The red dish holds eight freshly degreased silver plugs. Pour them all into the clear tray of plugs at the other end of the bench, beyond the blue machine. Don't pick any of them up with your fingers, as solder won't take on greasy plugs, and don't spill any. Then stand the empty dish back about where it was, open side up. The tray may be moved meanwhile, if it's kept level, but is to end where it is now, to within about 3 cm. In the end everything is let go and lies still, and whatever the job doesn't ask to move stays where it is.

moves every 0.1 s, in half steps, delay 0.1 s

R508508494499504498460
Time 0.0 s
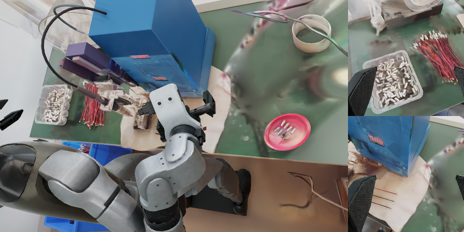C558 R435632298479558578597502524082e426624232 L297632319539557572588500452082e291630253

R514514488497506495460
R520520483497508492460
R520520483498508490470
R523520484498510490482
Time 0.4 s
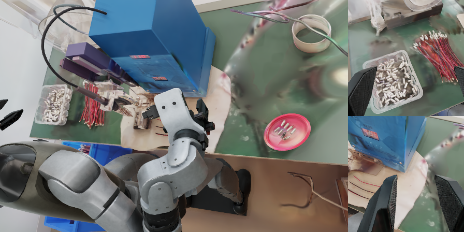C558 R437634296483560578598501521032e424624230 L297632319539557572588500452082e291630253

R521520485496508491494
R521520485496508491500
R522522482496508491500
R522522482496510491500
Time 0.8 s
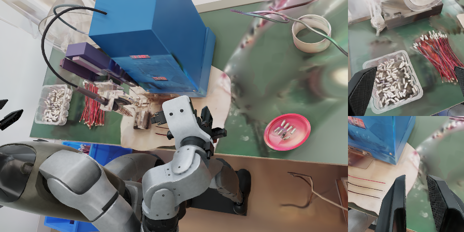C558 R441638293490562578599497515020e421625228 L297632319539557572588500452082e291630253

R522520482496510491500
R520520483496508491500
R522522482495508489500
R523522484495508489500
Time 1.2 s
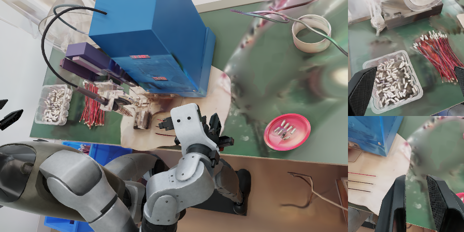C558 R445642290498564577599492509020e418626226 L297632319539557572588500452082e291630253

R521522485496508491500
R520520483496508491500
R522522482496510491500
R522520482496510491500
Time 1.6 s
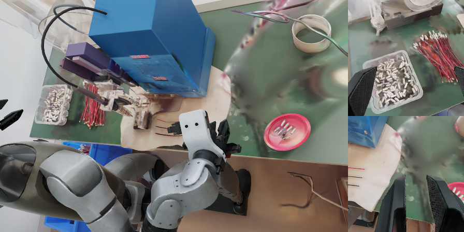C558 R449646287505566575599488504020e415626225 L297632319539557572588500452082e291630253

R520522483496508491500e490496490
R520522483493508490500e491494491
R520520486494508492500
R513512491498506494500
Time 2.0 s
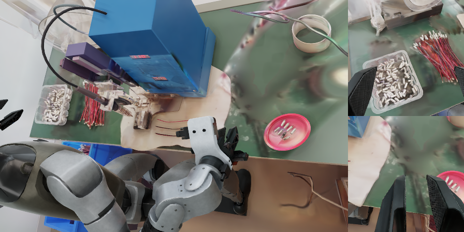C558 R452650284513568573599483498020e413626224 L297632319539557572588500452082e291630253

R513512491498504494500
R513512491498504494500
R513512491497504492500
R513512491498504494500
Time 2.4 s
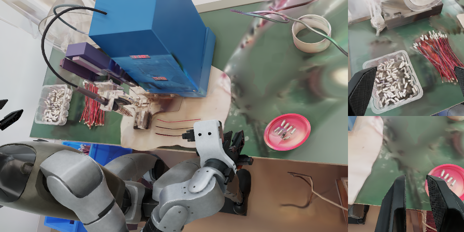C558 R455653283517568571598481495020e412627224 L297632319539557572588500452082e291630253

R513510494498504494500
R513510494498504494500
R509508496498504494500
R509506496498502494500
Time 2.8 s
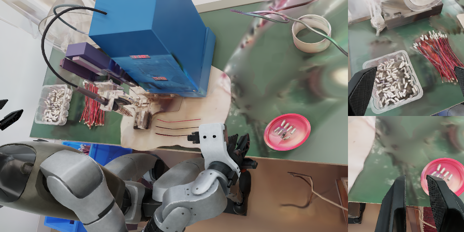C558 R457655281521569570597478492020e411628224 L297632319539557572588500452082e291630253

R508506497
R508506497499502496500
R506506498
R506504498499502496500
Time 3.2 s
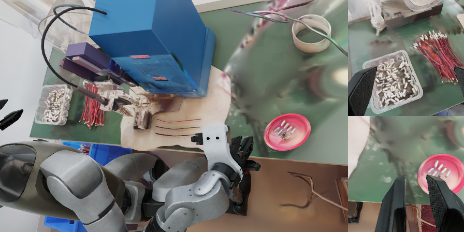C558 R458657281523569569597477490020e411628224 L297632319539557572588500452082e291630253

R506504498
R507504500499502496500
R506504501
R507504503
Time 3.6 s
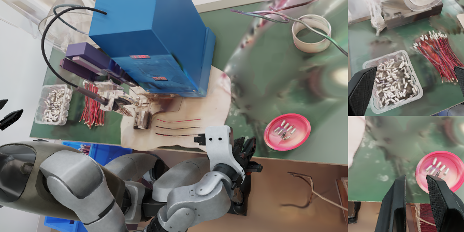C558 R459658280525569568596475489020e411629224 L297632319539557572588500452082e291630253

R506504501499502496500
R507506503
R505504504
R502502503
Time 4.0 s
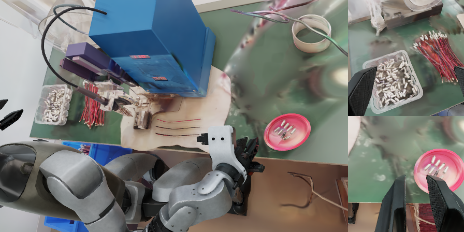C558 R460660280527569567596474488020e411629225 L297632319539557572588500452082e291630253

hold
R502496503
R501496502
R501496502
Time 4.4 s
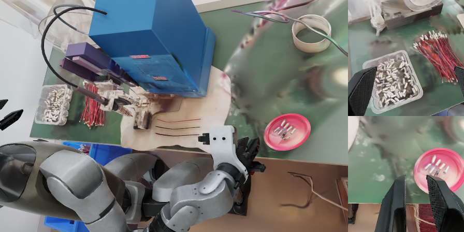C558 R461660280527569567596474488020e411630225 L297632319539557572588500452082e291630253

R501496502
hold
hold
R503508505
R507516507
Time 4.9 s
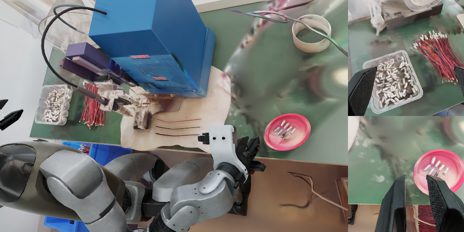C558 R461660281528569567596473488020e411630225 L297632319539557572588500452082e291630253

R506518505
R506520505
R506522508499500498500
R506522508
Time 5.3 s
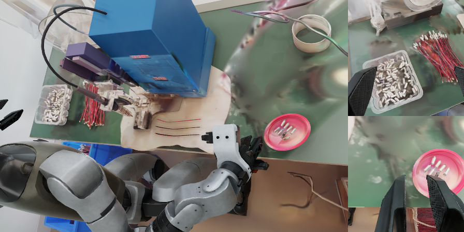C558 R462663282528569567595473488020e411631226 L297632319539557572588500452082e291630253

R505520507
R505520507
R505518507
R505516507
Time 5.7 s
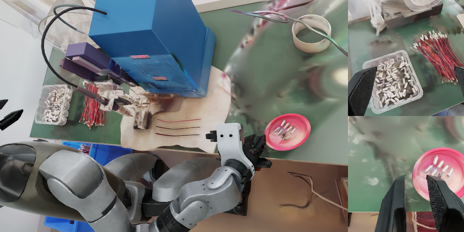C558 R463666283529569567595472488020e412632228 L297632319539557572588500452082e291630253

R503510505
R502510506
R501510504
R502512506
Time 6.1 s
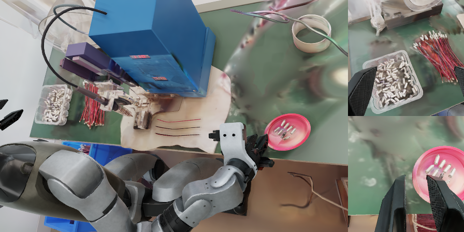C558 R464668283529569567595472488020e412632229 L297632319539557572588500452082e291630253

R503512505
R502512506
R501512504
R501508504
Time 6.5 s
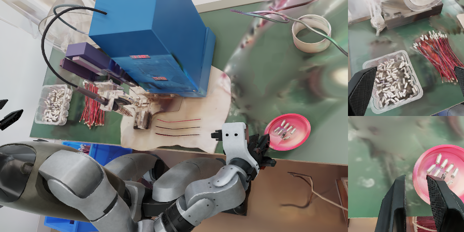C558 R464670284529569567595472488020e413633229 L297632319539557572588500452082e291630253

R501508504
R501510504
R502510506
R502512506
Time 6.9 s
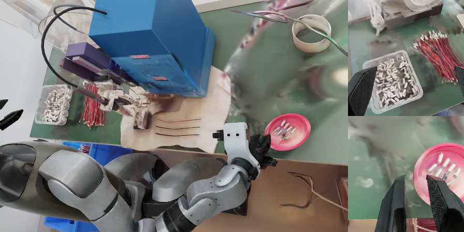C558 R465671284529569567595472488020e413633230 L297632319539557572588500452082e291630253

R501512504
R501510504
R501504504
R498502504
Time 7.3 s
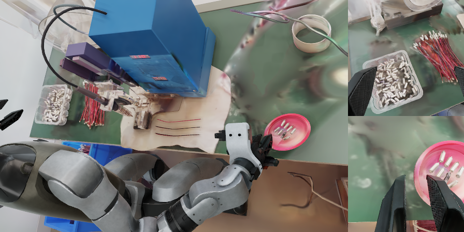C558 R465673284529569566595472488020e413634231 L297632319539557572588500452082e291630253

hold
R498500504
R498500504
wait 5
R500500500500500500480
R500500500500500500480
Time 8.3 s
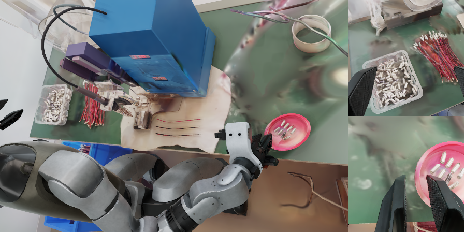C558 R465673284529569567595472488014e413634231 L297632319539557572588500452082e291630253

R500502500500500500492
R500502500500502500494
R500494500500502500494
R499486498500502500494
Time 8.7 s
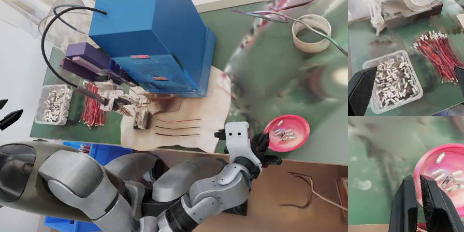C558 R465673285529569567595472488006e413634231 L297632319539557572588500452082e291630253

R499474498
R503466498
R506462498
R504472499
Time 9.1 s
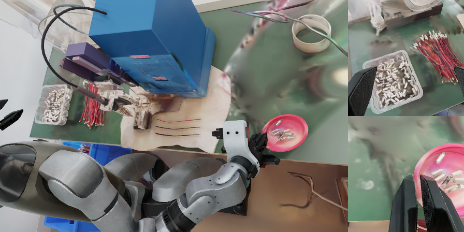C558 R465669285528569566595472488006e413633230 L297632319539557572588500452082e291630253

R503484498
R503492498
R503494498
R503494498
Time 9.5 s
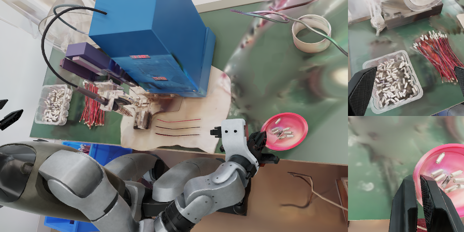C558 R465667285529569566595472488006e414633230 L297632319539557572588500452082e291630253

R503496498
R503496498
R503498498
R503498500
hold
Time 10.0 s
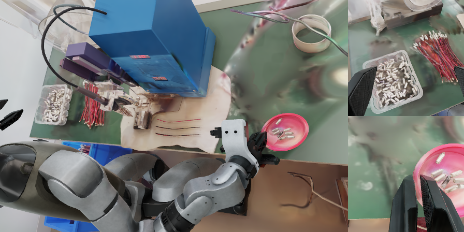C558 R465667284529569566595472488006e414632229 L297632319539557572588500452082e291630253

hold
hold
R492498499500494500494 L511506495497504495480
R482498498500486500494 L520510491492508489480
R478498496500484500494 L527512486491510487488
